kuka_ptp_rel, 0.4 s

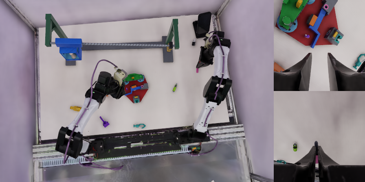R joints -18 136 121 -79 -14 0, 406 -389 70, 2 26 -96, -30 -92 -26, 5. L joints -27 90 60 -23 29 6, 290 66 118, 24 -67 -70, -73 -60 33, 27. Camera 40 21 1391, 19 -3 -98, -10 -99 1

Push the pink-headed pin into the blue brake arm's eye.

R: PTP_REL {A1 2.23, A2 -6.22, A3 -9.90, A4 3.81, A5 -8.41, A6 7.88}
R: GRIP(0.0)
L: PTP_REL {A1 0.47, A2 -2.37, A3 -2.76, A4 4.96, A5 -0.43, A6 -11.76}
L: GRIP(28.2)
